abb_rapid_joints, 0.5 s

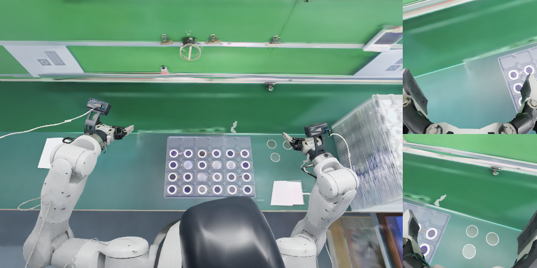R joints -80 -57 119 -131 -35 -7 79, 455 -338 287, 92 26 -28, 27 -96 -1, 126. L joints 77 -23 -107 -122 12 11 -74, 458 345 329, 79 -21 -58, -26 -97 -1, 126. Camera 70 37 1108, 40 0 -92, 0 -100 0
T_ROB_R: MoveAbsJ [-79.6,-57.4,119.5,-131.0,-34.7,-7.1,78.9], vmax, fine, tool0;
T_ROB_R: g_MoveTo 126.2;
T_ROB_L: MoveAbsJ [76.6,-23.3,-106.7,-121.7,12.0,10.8,-74.1], vmax, fine, tool0;
T_ROB_L: g_MoveTo 126.2;

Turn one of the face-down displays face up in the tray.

T_ROB_R: MoveAbsJ [-80.3,-48.1,111.2,-133.6,-33.5,2.7,82.5], vmax, fine, tool0;
T_ROB_R: g_MoveTo 54.4;
T_ROB_L: MoveAbsJ [77.4,-21.1,-104.2,-120.9,3.2,18.0,-72.1], vmax, fine, tool0;
T_ROB_L: g_MoveTo 54.2;
